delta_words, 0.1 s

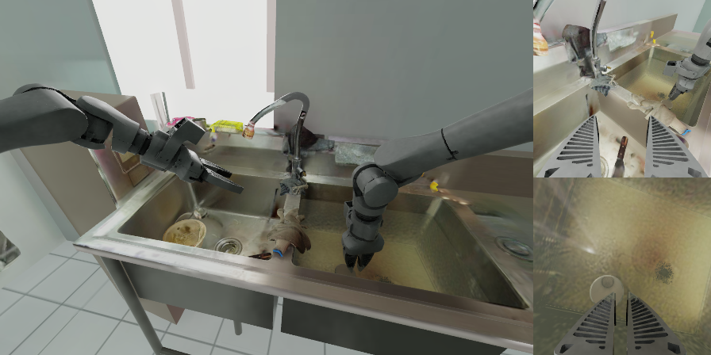R 279 577 439, 13 99 10, 99 -14 5, 18. L -97 323 533, 70 62 37, 46 0 -89, 84. Base. Camera 474, 0 50 86, 100 -1 0

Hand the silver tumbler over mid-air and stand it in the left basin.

R down 4 away 1 tipaway 0 open 2 L right 0 open 1 B500500500
